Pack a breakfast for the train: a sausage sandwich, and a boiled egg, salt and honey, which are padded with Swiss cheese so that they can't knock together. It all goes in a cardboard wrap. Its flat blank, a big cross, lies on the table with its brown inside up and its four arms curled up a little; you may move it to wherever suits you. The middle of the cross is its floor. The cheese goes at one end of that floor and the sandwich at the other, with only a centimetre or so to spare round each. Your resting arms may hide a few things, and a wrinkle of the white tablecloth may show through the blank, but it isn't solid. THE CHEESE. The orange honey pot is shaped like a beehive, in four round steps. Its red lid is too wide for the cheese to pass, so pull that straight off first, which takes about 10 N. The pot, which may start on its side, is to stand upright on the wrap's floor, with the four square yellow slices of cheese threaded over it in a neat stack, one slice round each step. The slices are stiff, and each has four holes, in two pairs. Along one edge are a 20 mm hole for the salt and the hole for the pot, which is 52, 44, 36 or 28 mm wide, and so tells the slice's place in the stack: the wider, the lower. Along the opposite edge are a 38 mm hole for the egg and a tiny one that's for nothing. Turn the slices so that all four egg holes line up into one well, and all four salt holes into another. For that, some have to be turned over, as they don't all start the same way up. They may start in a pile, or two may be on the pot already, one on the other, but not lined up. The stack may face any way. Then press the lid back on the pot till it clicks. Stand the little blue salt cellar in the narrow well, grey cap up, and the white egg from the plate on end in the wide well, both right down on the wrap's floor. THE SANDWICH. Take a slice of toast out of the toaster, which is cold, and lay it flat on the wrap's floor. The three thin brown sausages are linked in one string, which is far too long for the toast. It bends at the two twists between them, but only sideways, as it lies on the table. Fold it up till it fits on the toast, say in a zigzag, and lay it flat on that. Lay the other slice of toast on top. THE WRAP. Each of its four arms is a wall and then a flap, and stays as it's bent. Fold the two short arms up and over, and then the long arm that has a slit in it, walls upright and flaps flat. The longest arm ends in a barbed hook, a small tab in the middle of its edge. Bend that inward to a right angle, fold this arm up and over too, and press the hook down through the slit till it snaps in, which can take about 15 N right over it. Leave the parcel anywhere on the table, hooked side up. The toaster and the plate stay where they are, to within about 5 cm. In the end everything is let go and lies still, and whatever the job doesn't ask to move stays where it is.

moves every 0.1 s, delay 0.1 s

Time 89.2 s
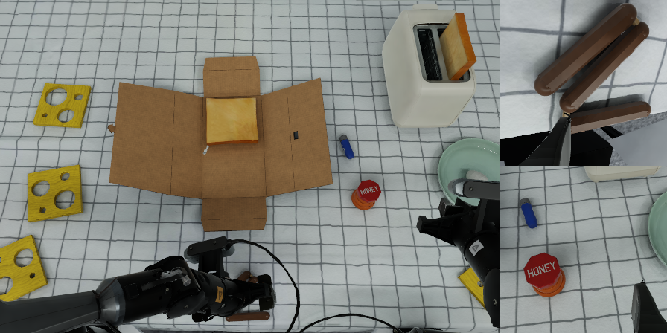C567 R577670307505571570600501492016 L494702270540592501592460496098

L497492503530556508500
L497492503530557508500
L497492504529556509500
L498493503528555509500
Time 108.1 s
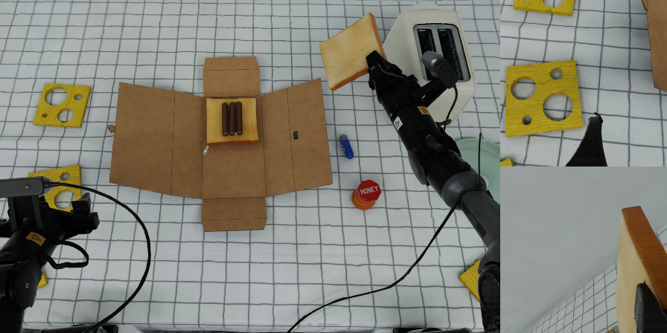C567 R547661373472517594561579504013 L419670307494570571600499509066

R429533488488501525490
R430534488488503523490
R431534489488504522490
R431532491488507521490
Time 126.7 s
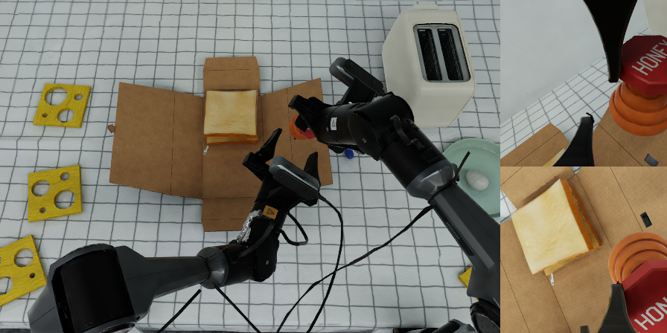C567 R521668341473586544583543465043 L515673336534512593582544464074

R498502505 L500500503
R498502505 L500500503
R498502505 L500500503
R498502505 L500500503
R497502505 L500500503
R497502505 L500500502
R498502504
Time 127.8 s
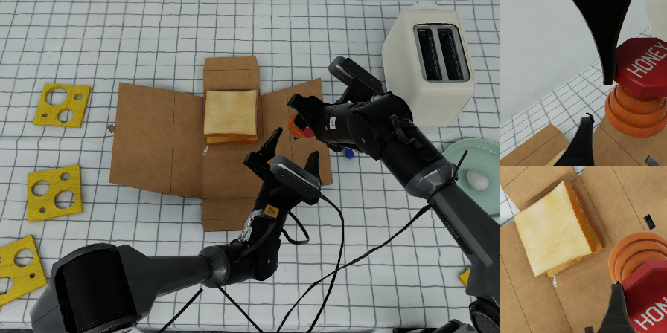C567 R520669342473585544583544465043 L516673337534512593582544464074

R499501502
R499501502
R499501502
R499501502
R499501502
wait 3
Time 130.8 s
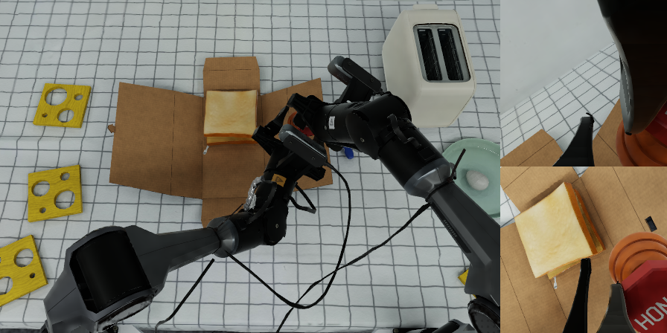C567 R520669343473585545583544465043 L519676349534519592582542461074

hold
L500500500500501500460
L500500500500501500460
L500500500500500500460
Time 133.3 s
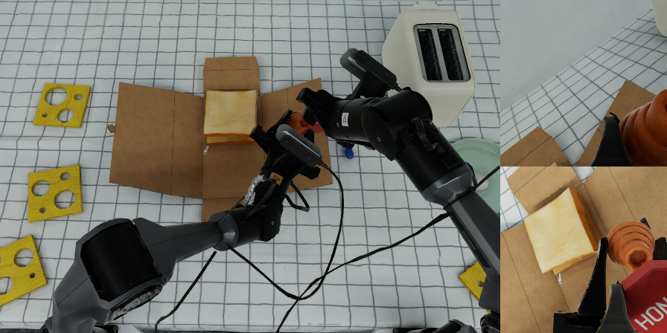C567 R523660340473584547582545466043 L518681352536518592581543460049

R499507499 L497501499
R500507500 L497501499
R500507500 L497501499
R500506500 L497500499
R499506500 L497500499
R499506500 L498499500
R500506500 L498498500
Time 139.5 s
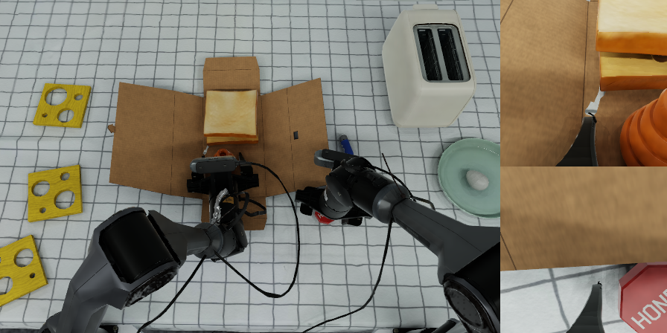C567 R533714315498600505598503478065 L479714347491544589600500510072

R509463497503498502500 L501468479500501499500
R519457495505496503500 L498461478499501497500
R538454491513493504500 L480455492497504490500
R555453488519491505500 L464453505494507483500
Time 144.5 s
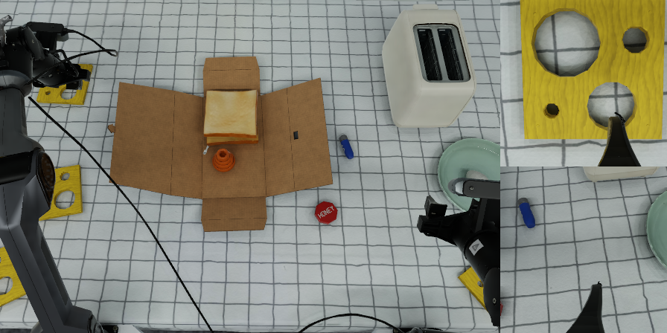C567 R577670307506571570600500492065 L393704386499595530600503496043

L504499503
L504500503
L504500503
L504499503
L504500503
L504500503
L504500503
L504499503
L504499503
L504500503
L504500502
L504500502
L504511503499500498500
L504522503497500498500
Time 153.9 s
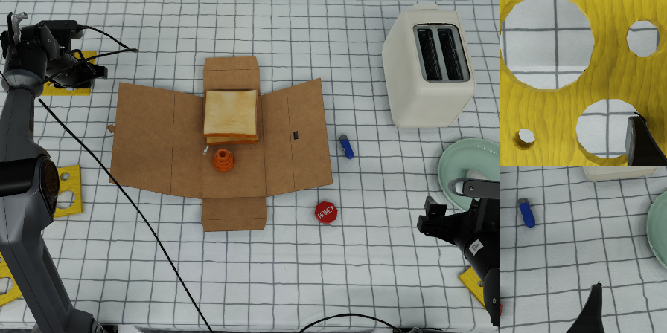C567 R577670307506571570600500492065 L411694378501595530600498502022

L568476463499495499490
L569480462499495500490
L569487461499497500490
L570490462
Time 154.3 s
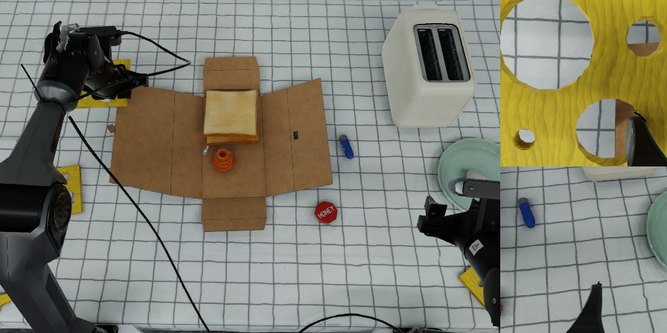C567 R577670307506571570600500492065 L436686366502596528600497506022

L570496462500499500490
L570499462
L569505463500500500490
L569509464
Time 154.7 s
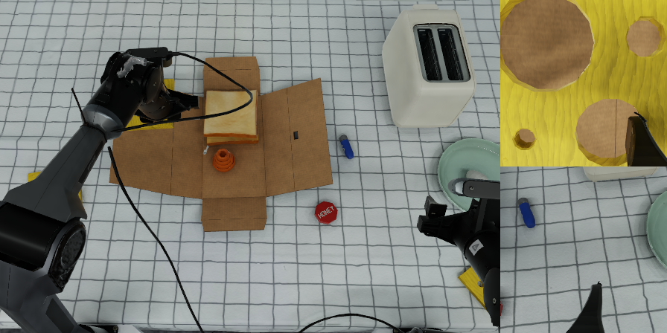C567 R577670307506571570600500492065 L457685354502596527600496506022

L569515465500500501490
L569519465500500502490
L565523468500500502490
L562529470499500503490
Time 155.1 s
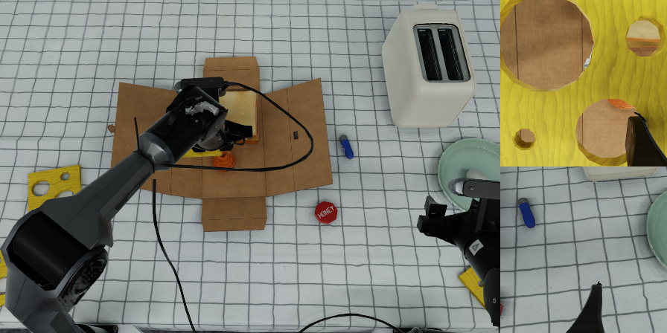C567 R577670307506571570600500492065 L484690339502597526600497505022

L546530480
L531529488
L515519497
L504510502
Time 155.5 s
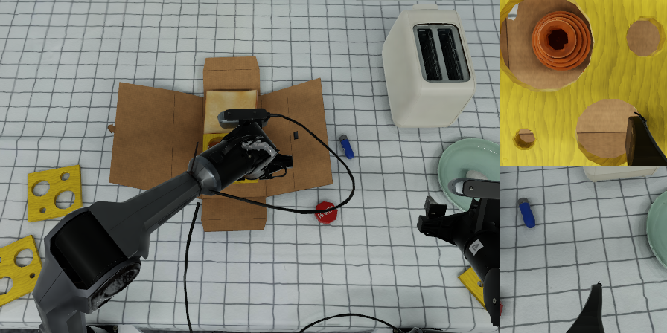C567 R577670307506571570600500492065 L496698332501597524600498505022

L499506503
L498505503
L498505502
L498505502
L498505502
L498505502
L498505502
L498504502
L498505502
L498505502
L498504502
L498511503501501503490
L498517503501502503490
L498524503501502503490
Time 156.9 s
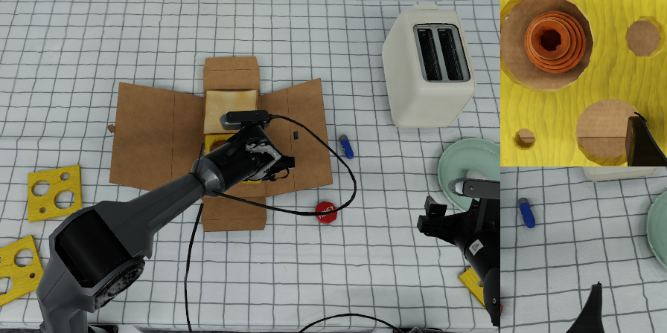C567 R577670307506571570600500492065 L497699333501597525600498506022

L499529502501502503490
L499531502
L499531502
L499526502
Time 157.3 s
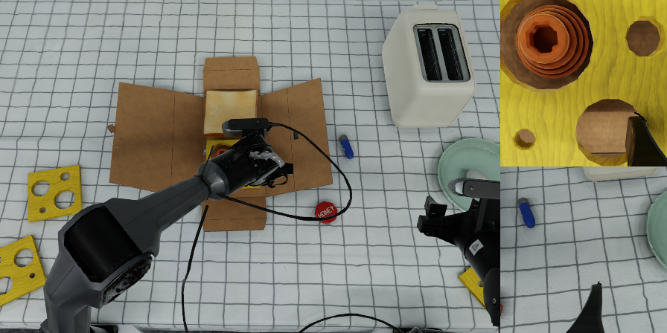C567 R577670307506571570600500492065 L497707333500597525600499505022

L499520502
L499516502
L499515502
L499512501
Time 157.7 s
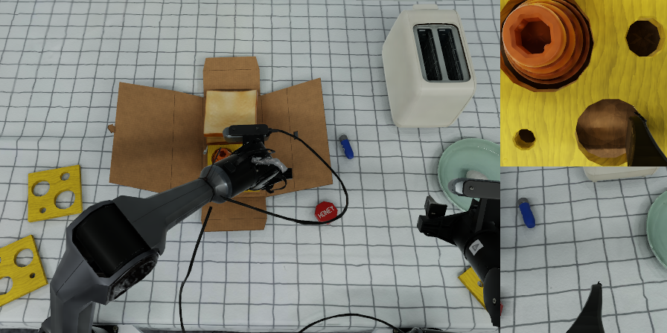C567 R577670307506571570600500492065 L497712333500597526600499505022

L498509501
L498507501
L498505501
L498505501
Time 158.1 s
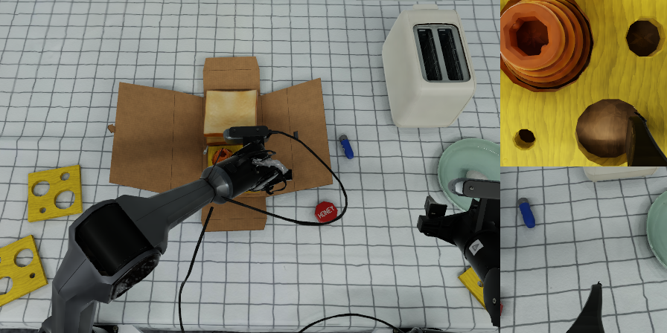C567 R577670307506571570600500492065 L497714333500597526600499505022

L498506501
L498506501
L498505501
L498505501
L498505501
L498505501
L498505501
L498504500
L499503500
L499502500
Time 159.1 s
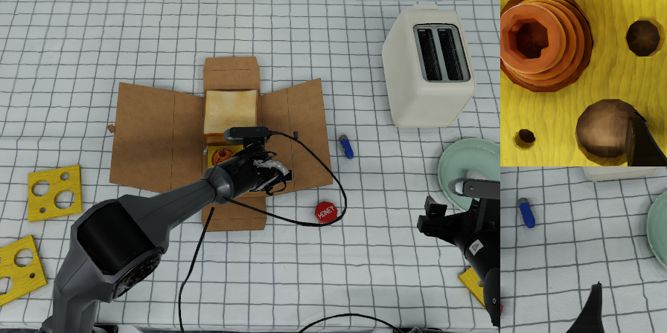C567 R577670307506571570600500492065 L496714333499596526600500504022

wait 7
L499501500500500500522
L500501500500500500522
L500501500500499500517
hold
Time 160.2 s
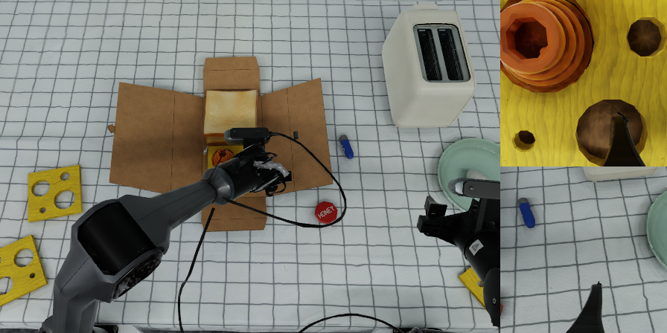C567 R577670307506571570600500492065 L496715333499596527600501504042

hold
hold
hold
L499487500
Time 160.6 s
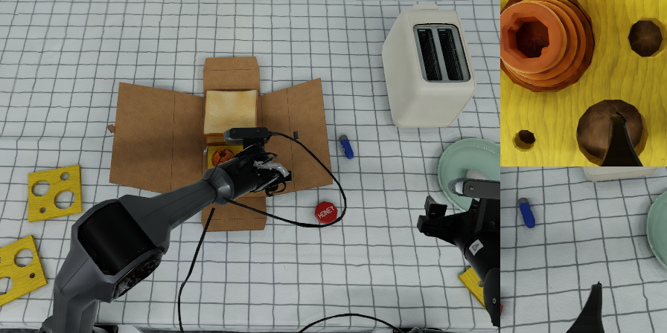C567 R577670307506571570600500492065 L496715333499596527600500504042

L499475499
L489463494499502500500
L480455488499504500500
L462452479499506500500
L445454471498507500500
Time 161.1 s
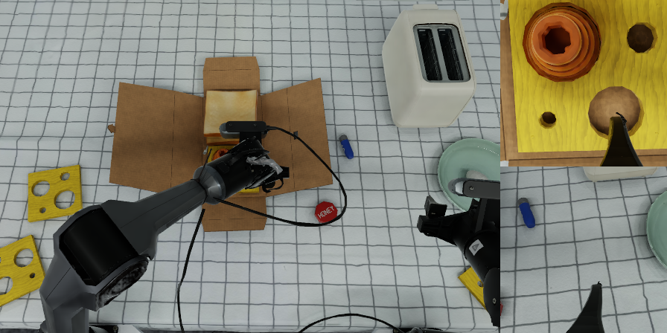C567 R577670307506571570600500492065 L493705332499596527600501501042

L433457468498506500500
L429459469498505500500
L426465471499503499500
L423469473500501499500
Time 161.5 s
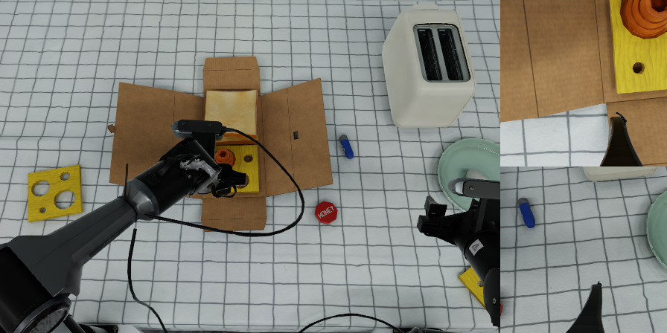C567 R577670307506571570600500492065 L472691323500596527600501495042

L420478477500496499500
L419485481499493499500
L418498487494489500500
L418507492490487501500
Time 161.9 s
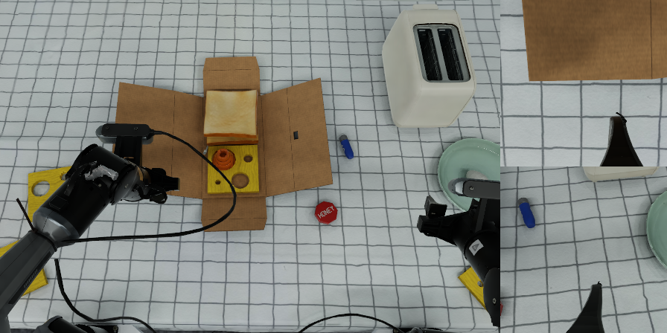C567 R577670307506571570600500492065 L444684318498596526600502502042

L423519499485486500500
L426528505482487498500
L436537512480491495500
L444539517481494492500
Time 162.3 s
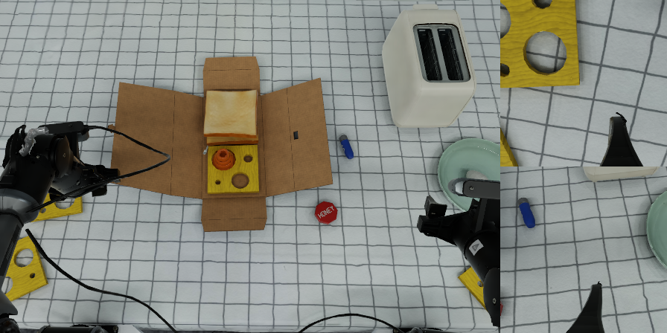C567 R577670307506571570600500492065 L417691318494599509598505518042

L464536514487497492500
L480532510493499494500
L493519505498500496500
L499507505
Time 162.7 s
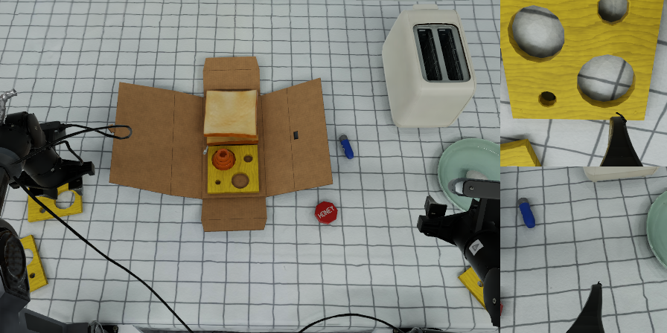C567 R577670307506571570600500492065 L405704321499600493598502522042

L501500504
L502499502
L502499502
L502499502
L502499502
L502499502
L502499502
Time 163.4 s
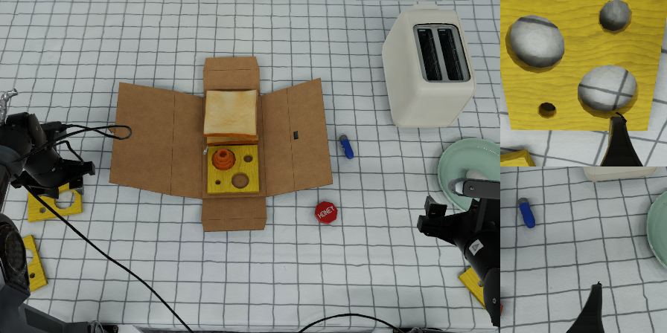C567 R577670307506571570600500492065 L404705322500600493598502521042

L501499501
hold
hold
hold
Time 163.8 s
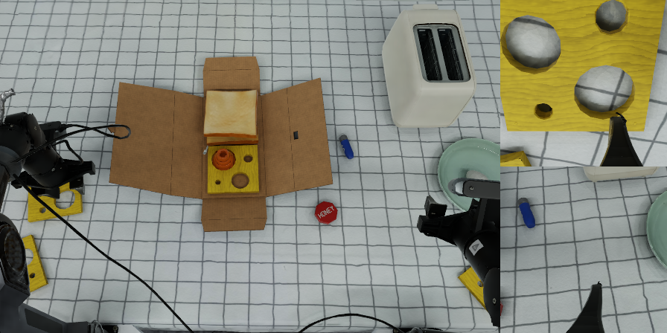C567 R577670307506571570600500492065 L405705322501600494598500522042

hold
L499510502500500500491
L499521502500500500491
L499526502500501500495
L499526499
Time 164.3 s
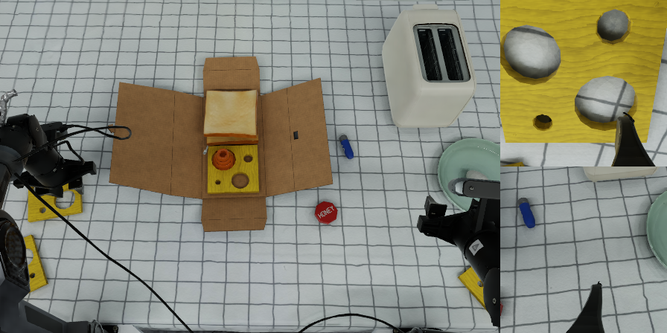C567 R577670307506571570600500492065 L404708323501600495598500522034

L500522499
L500519499
L500512498
L501507498
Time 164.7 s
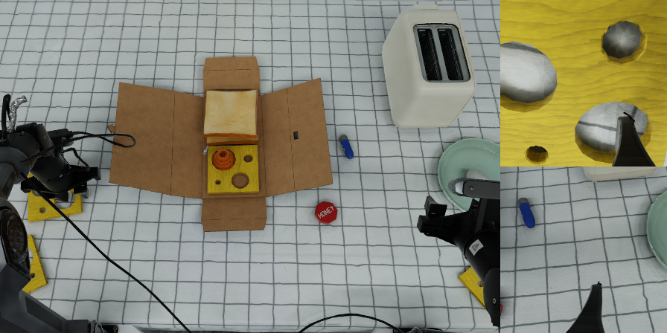C567 R577670307506571570600500492065 L404715324501600495598500521034

L501503498
L501502497
L501502497
L501502497
L501502497
L501502497
L501502497
L501502498
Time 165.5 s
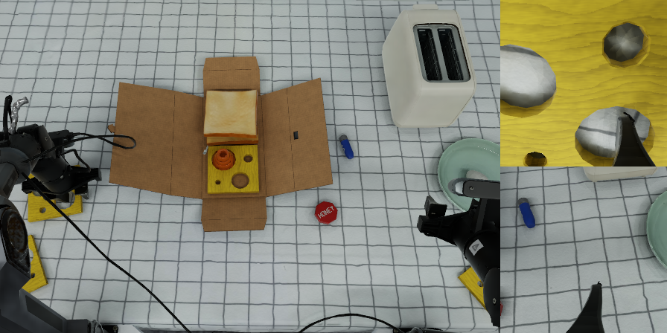C567 R577670307506571570600500492065 L404715324501600495598500521034

hold
hold
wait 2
L500500499499500500467
L500500500500500500467
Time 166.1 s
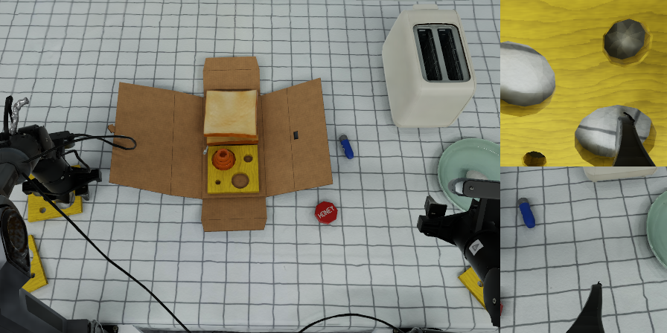C567 R577670307506571570600500492065 L404716323501600494598500521027

L500500500500500500481
L500500500500500500487
L500500500500500500487
L500500500500500500487
L500486499
L500472499
L500460500
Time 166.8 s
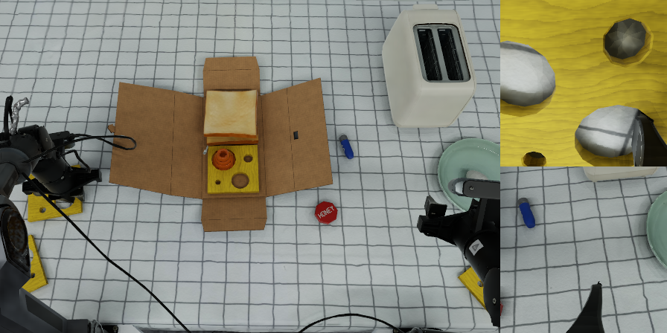C567 R577670307506571570600500492065 L404715323501600494598500521015

L500453501
L500465501
L499479500
L499489500
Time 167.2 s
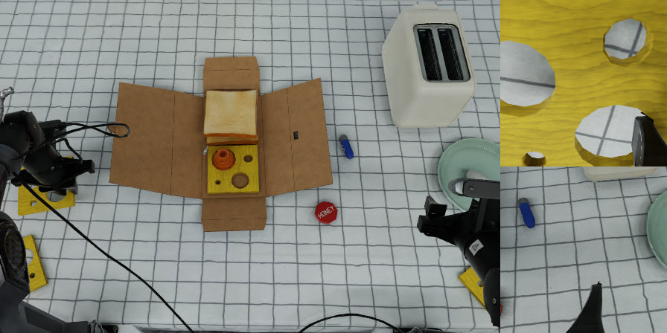C567 R577670307506571570600500492065 L404704323501600494598500521015

L499492501
L499492502
L499492502
L499494501
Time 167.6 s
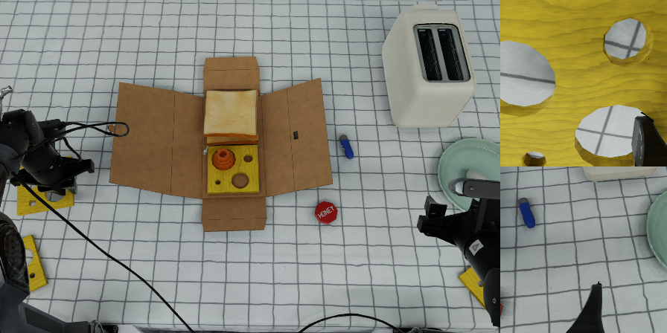C567 R577670307506571570600500492065 L404704323501600494598500521015

L499496500
hold
hold
hold
R501491509506493491477 L509492502506510505490
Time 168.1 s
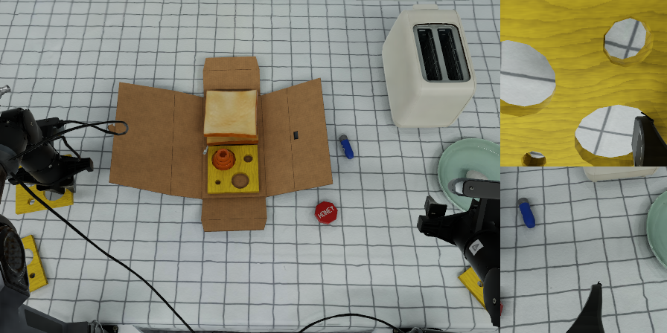C567 R577670307506571570600500492065 L404702323501600494598500521015

R502482517511486482477 L520485504513520510490
R499466529520477467488 L536475505523535515490
R495454535526470457500 L545469507531545519490
R484446534530467451500 L551464507537551520490
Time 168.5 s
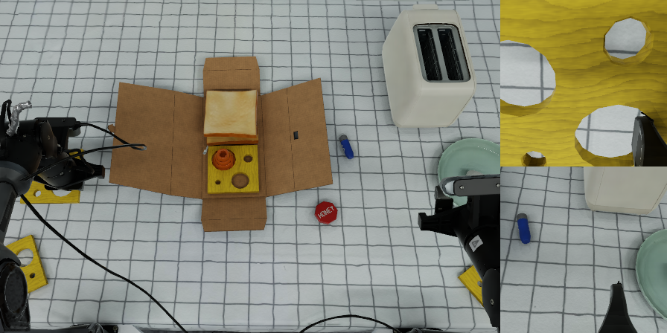C567 R577664313507560580598479507043 L412696323493599511600508499014

R476441531532467449500 L554461506540553519490
R464440523534468449500 L556459503542553517490
R456440516535468449500 L559457501543553516490
R447443505537469450500 L563454496545553514490
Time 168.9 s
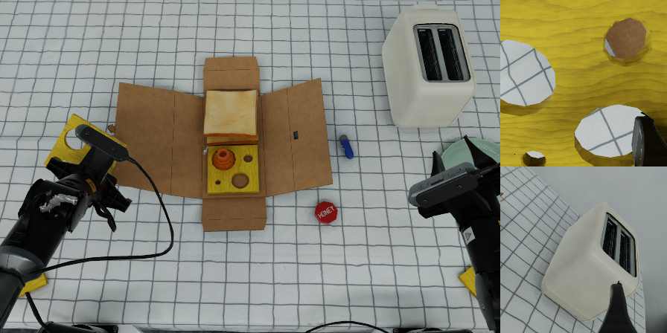C567 R567643323496520598558421519043 L431682323497579562577541451014

R440445496538470451500 L567451492546552513490
R434451483540471453500 L570448484547552513490
R430455474542471454500 L573446477547552512490
R429462461545472458500 L575446467547551512490
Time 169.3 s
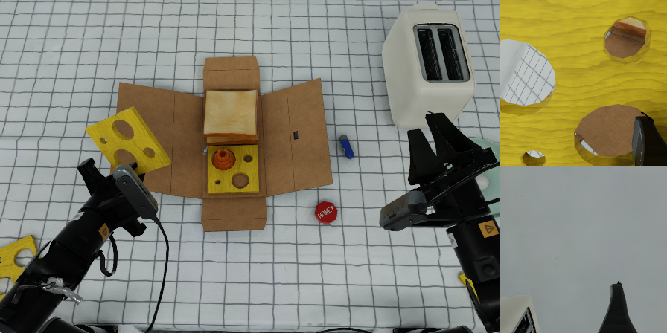C567 R550627321469490595513401494043 L449669320527547584543572446014

R428468451546472461500 L575446459547551511490
R432477440548472465500 L573448449545551511490
R437483434548473469500 L572451440543551511490
R445492426548473474500 L566456434540549510490
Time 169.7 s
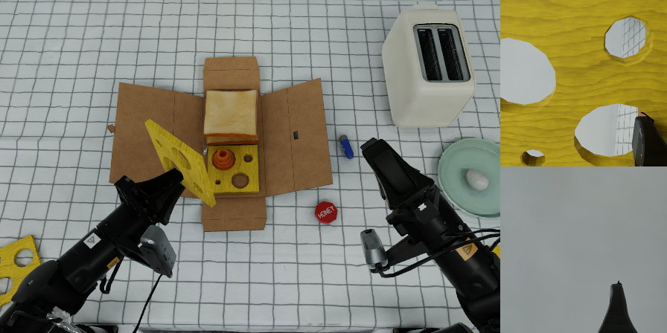C567 R525615301429466562481425437043 L474649306573508568506598482014

R452498421548473478500 L560456432540548508490
R463505417547473483500 L549463439533543506490
R471510415546472486500 L539474446526538505490
R480512436540478483500 L524488465514524503490
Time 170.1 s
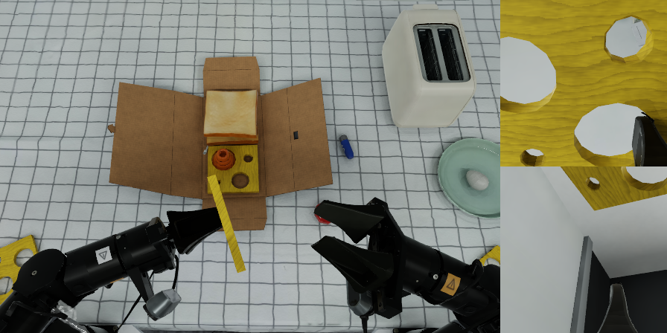C567 R511614274409462516494472404043 L490635288596494528499597523014

R485512458534485479500 L513497481506513502490
R488509481530493473500 L506502492501506501490
R489508494528497469500 L504503497499504501490
R490508501526500468500 L504502497499503500490
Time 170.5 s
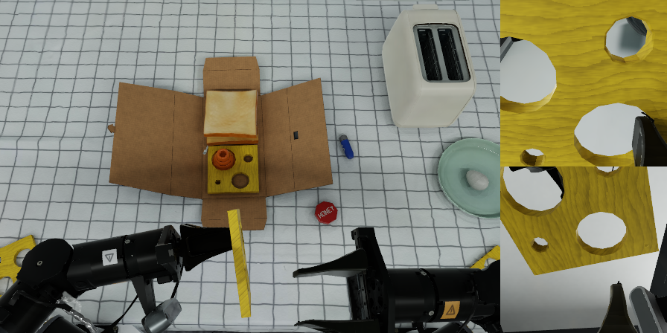C567 R507616262402482493506507400043 L493633283598494519500596529014

R494510507523499477500 L503502497498503500490
R496508508514499487500 L503502498498502500490
R498505509506500495500 L503502498498502500490
R498502507 L503502498498502500490
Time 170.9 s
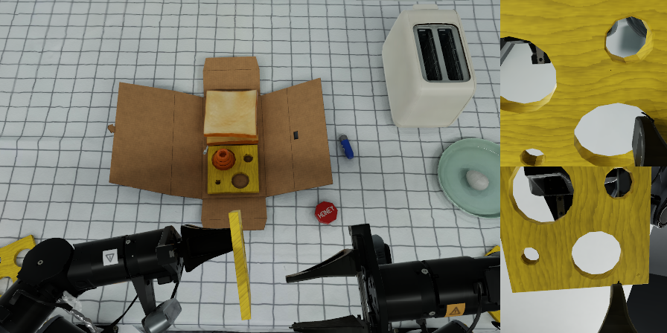C567 R506618261401508488513527405043 L493633283598494518500596530014

R499500506 L503502499498502500490
R498499506 L503502499498502500490
R498499506 L503502499498502500490
R498499506 L503502499498502500490
R498499506 L503502499498502500490
R498499506 L502501498
